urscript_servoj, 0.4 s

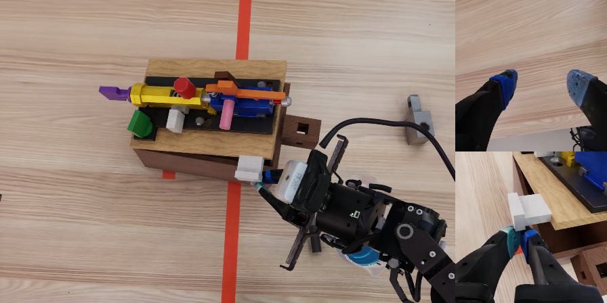R joints 10 46 -45 97 24 27 -5, 258 -28 156, 36 80 -47, 93 -37 8, 0. L joints -39 -95 68 108 -78 4 31, 262 322 203, 49 -1 -87, -25 -96 -13, 48. Camera 128 1 819, 24 1 -97, 6 -100 0
servoj([0.1679, 0.8101, -0.7776, 1.6925, 0.4133, 0.4711, -0.0789]) # right
rq_move(255) # right
servoj([-0.6793, -1.6663, 1.1827, 1.8923, -1.3630, 0.0676, 0.5446]) # left
rq_move(125) # left

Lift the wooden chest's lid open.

servoj([0.3062, 0.7870, -0.7966, 1.9435, 0.6229, 0.3606, -0.3620]) # right
rq_move(123) # left
